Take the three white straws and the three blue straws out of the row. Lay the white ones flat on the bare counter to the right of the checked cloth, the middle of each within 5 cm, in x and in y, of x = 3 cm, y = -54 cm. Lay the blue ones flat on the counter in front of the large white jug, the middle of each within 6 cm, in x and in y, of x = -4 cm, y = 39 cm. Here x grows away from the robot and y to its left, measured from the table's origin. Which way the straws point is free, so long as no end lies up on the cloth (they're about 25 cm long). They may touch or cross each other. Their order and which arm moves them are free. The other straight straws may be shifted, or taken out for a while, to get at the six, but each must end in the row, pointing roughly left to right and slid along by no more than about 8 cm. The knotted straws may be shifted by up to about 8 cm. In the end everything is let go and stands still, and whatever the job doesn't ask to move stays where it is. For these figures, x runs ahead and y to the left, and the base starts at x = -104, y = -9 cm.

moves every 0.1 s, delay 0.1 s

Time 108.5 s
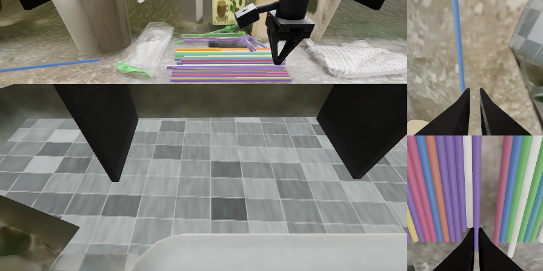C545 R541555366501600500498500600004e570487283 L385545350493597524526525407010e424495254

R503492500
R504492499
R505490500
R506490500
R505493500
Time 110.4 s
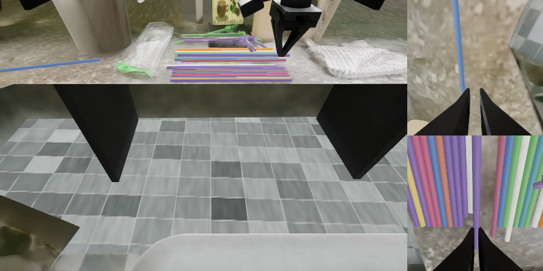C545 R543551367500600499498501600004e570486282 L385545350493597524526525407010e424495254

R496512506
R496509505
R498507503
R499505502
R499504502501501500508
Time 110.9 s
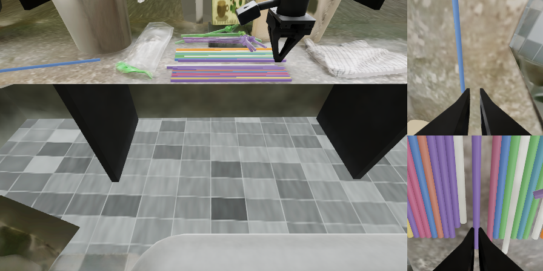C545 R542554368500600498498502600004e570488285 L385545350493597524526525407010e424495254

R499503501500501499508
R499503501500500500506
R499503501
R500503501
hold
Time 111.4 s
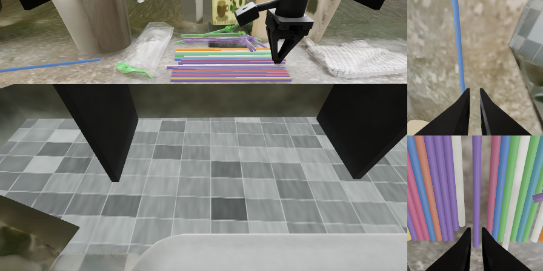C545 R542555368500600498498502600011e570488285 L385545350493597524526525407010e424495254

R501498501
R501494500
R507492498
R511492495
R513494492
R514498491
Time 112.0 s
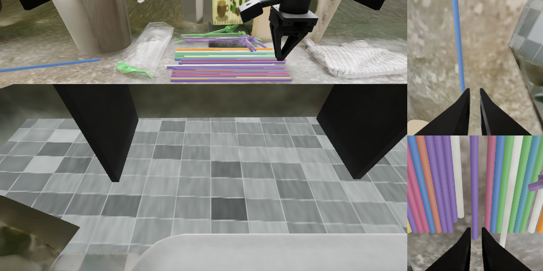C545 R544552369500600500499500600011e571488284 L385545350493597524526525407010e424495254

R511503490
R506502494
R504502496
R503504496
R503505496
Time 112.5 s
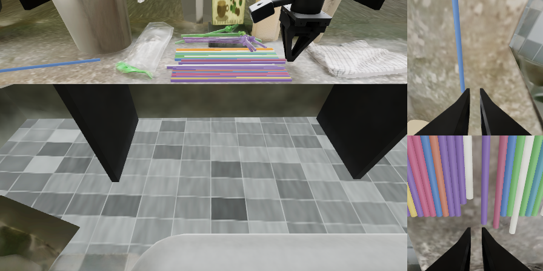C545 R548553366500600499499501600011e573487281 L385545350493597524526525407010e424495254

R500506498
R497506498
R497506498
R497504498
R498503498
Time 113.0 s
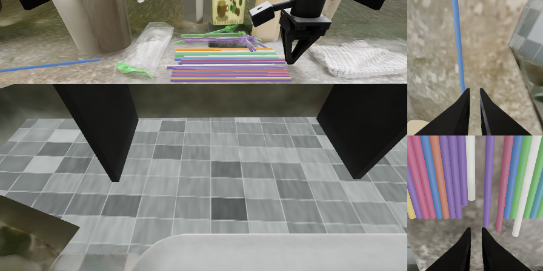C545 R548554366501600500499500600011e574487281 L385545350493597524526525407010e424495254

R498503498
R498502498
R499502498
R499502498
R499502498
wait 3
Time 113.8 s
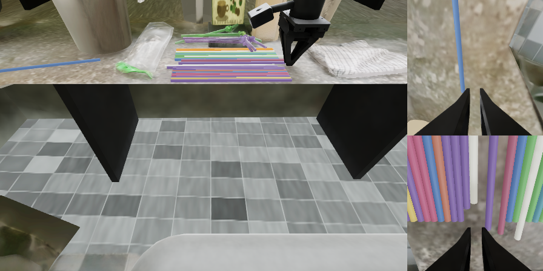C545 R548555366500600500498500600011e574487281 L385545350493597524526525407010e424495254

hold
R499501499
R499503498
R498503499
R498502500
R496500501
R495500500
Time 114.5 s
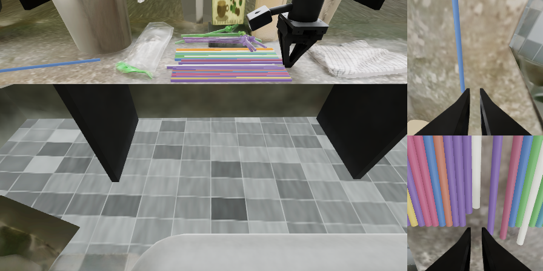C545 R547556365500600499498501600011e574487281 L385545350493597524526525407010e424495254

R488500500
R483499500
R478500500
R475500500
R483500500
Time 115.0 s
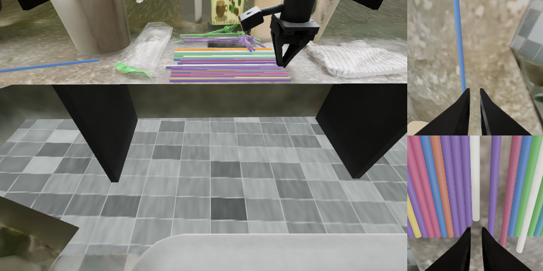C545 R543556365501600500499500600012e572487282 L385545350493597524526525407010e424495254

R491500500
R495499500
R495499501500500500495
R495500500500500500495
R496500500
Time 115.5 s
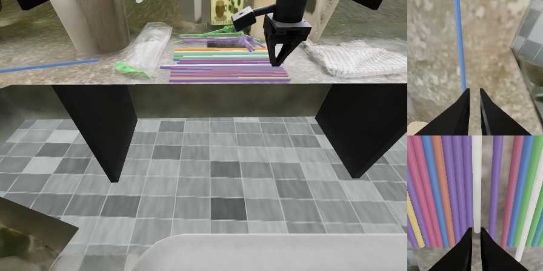C545 R540556365501600499499501600007e570487283 L385545350493597524526525407010e424495254

R497500501
R497499501
R497499501
R498498500
R500497500
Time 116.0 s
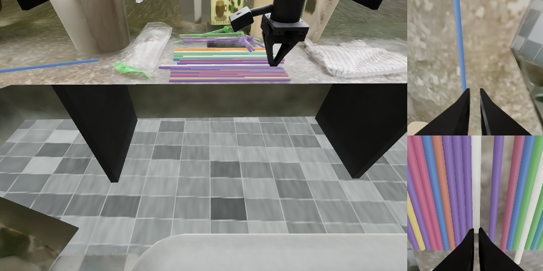C545 R539556365501600499499501600005e570487283 L385545350493597524526525407010e424495254

R501492500
R502488500
R504486499
R507482500
R505486501
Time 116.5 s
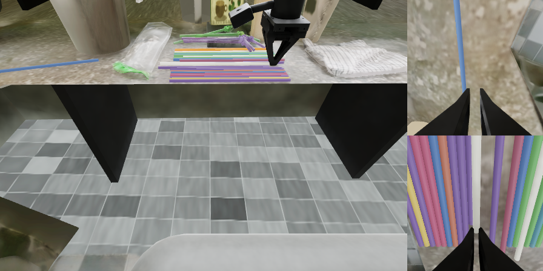C545 R538554364501600498499502600005e569486283 L385545350493597524526525407010e424495254

R504492501
R505497500
R504498500
R504498500
R504497500
R504498500
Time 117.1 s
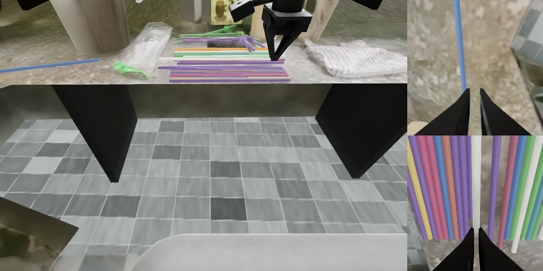C545 R538551364501600498498502600005e569486282 L385545350493597524526525407010e424495254

R503498500
R502498500
hold
hold
hold
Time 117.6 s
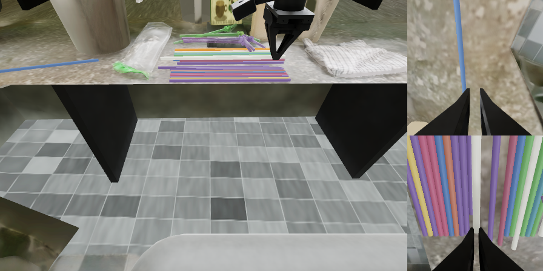C545 R539551364501600498499502600005e570485281 L385545350493597524526525407010e424495254

R505498499 L503499501499502500500
R510496499 L507499501499503500500
R520491497500503500500 L515498503498506500500
R528488495500504500500 L521497504498509500500
R534488494500505500500 L527497505498510500500
R535489493500506500500 L531496506497511500500
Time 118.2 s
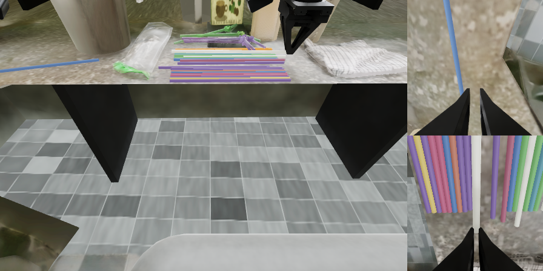C545 R547547363500600499502501600005e573484278 L390545350495598522519522404010e424494253

R533491493500505500500 L531495507497511500500
R533493492500507500500 L532497505497508500500
R534495491500509500500 L535498504497507500500
R536497490500510500500 L537496505497507500500
R523499493500506500500 L522498503498504500500
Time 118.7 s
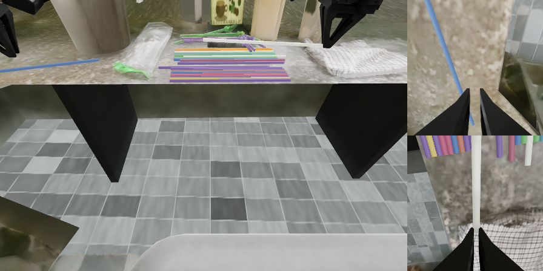C545 R564542360500600499513501599005e578483271 L406543352499598517504517402010e426493254

R522500492501507500500 L521500501498501500500
R529501490502510499500 L528501500497500500500
R535501489502512499500 L535500501496501500500
R523502494502508500500 L525498502
R520501494503507499500 L524499502497501500500
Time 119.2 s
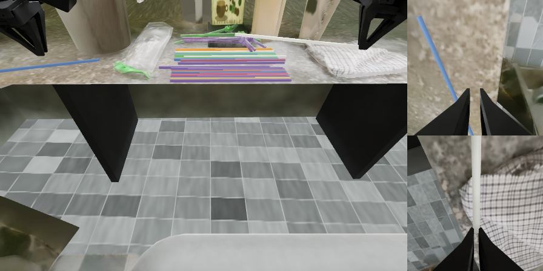C545 R580541355501600501529499596005e583483265 L419543353499599513502513401010e428491255

R527501492503510498500 L528501500496500500500
R533502490503512499500 L534501501496501500500
R523502494503508500500 L525500501
R522502495503508499500 L524499502498500500500
R528502495503511498500 L531499502497499500500
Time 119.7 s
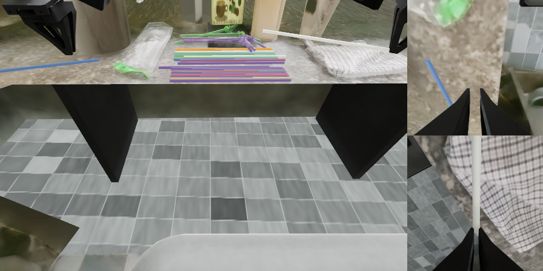C545 R593542352503600505543494590005e586484260 L432543354500600508502508400010e431489258

R530503495503512498500 L537500503496501500500
R531503496503513498500 L539501506496502500500
R531502498504514498500 L536501509496501500500
R529503498503513498500 L535500511497501500500
R528506498502513498500 L534501515
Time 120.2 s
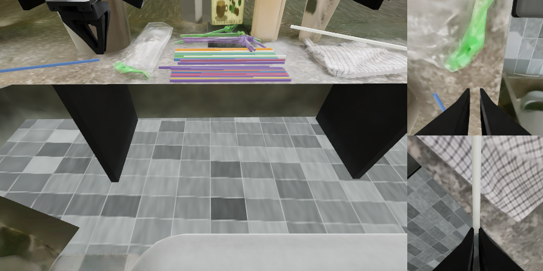C545 R606541350508599509560488579005e588485259 L448543356499600502502502400010e436487264

R527507500502513498500 L531504518
R525506501502513498500 L531504518
R524506501501513498500 L531504520
R523507503501513498500 L530504523
R520507504502512498500 L528505522
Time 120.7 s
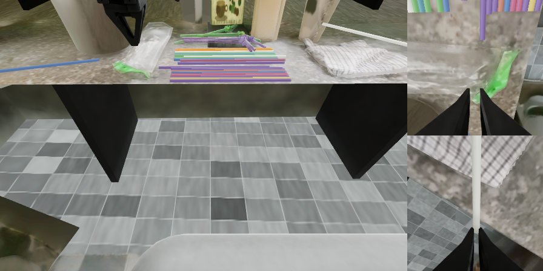C545 R621543349514599510576483563005e589487262 L463542365499600502502502400010e444487275

R522507506502514498500 L527515517
R527506507502517498500 L524522514
R530508507501518497500 L515520509
R528510507501517497500 L507513505
R515507506500510498500 L502505503
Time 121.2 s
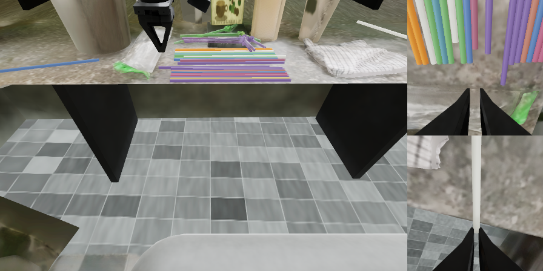C545 R635546351520598508590478538005e589490270 L474549371500600499501499400010e450489284

R511509505499508499500 L500504502e506498500
R513511505500509499500 L500504502e506498500
R514511504500510499500e501512517 L500502503
R511511502499508499500 L504500503
R504512502499504500500 L504500503
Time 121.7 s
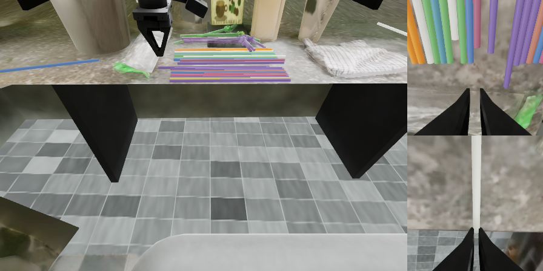C545 R643549354523597506595476522005e588495279 L472551371499600499503499400010e451489284

R500512500 L503500503
R499511501 L503501502
R498509502 L503501502
R498510501 L503501502
R498511501 L502501502
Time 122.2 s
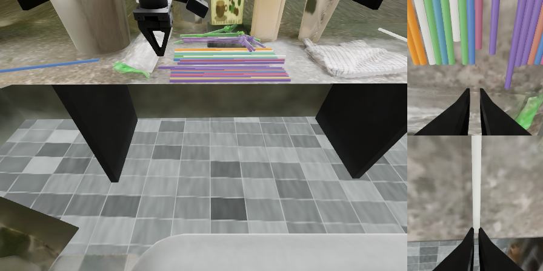C545 R645552354524597505595476520005e588497281 L473551371499600499503499400010e451489284

R498509500 L502501502
R498506500 L503500502
R498503501 L503501502
R498502501 L502501501
R498502501
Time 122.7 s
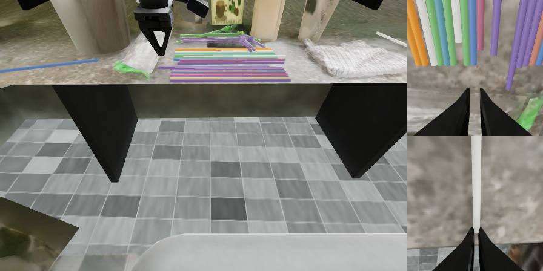C545 R645555354523597504595476520005e589497281 L473551372499600500503500400010e451489285

R498502501
R498502501
R498501501
hold
hold
R500500500500500500508 L503506501
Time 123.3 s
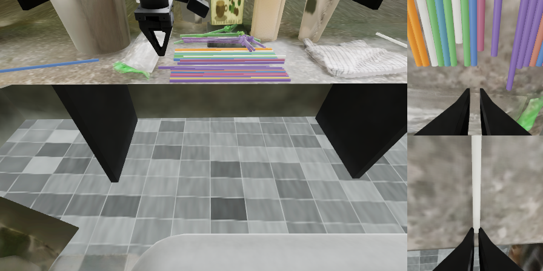C545 R645555354523597504595476520005e589498281 L473551372499600500503500400010e451489285

R500500500500500500508 L507512500
R500498500500500500505 L508512499
R500496500 L505511499
R499490499 L502507500
R498486498 L502504500
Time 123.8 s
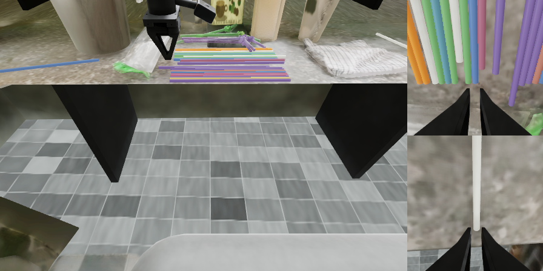C545 R644555354523597504595477520011e589497281 L477554372500600502501502400010e452490286

R490481495 L503503500
R484481490 L504502500
R479484489 L510502499
R481488489500500502500 L514502500
R487491489 L515501500
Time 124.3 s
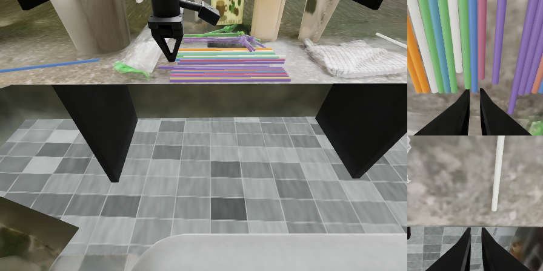C545 R636547351523597504595477521011e588493277 L479555372499600501502501400010e453490287

R495495493 L510500500
R500498496 L504500500
R502500497 L501500501500500500495
R502501497 L501500501500500500495
R502501498
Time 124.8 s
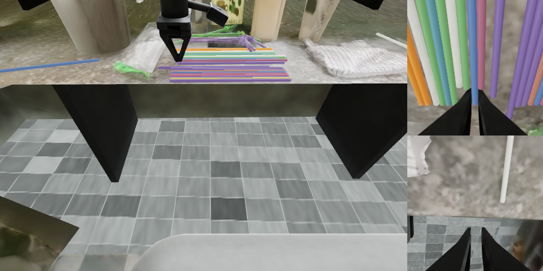C545 R634545350522597505595477520011e588491274 L483555372499600501501501400005e455490287

R502501498
R502500498
hold
L500498499
L500497499
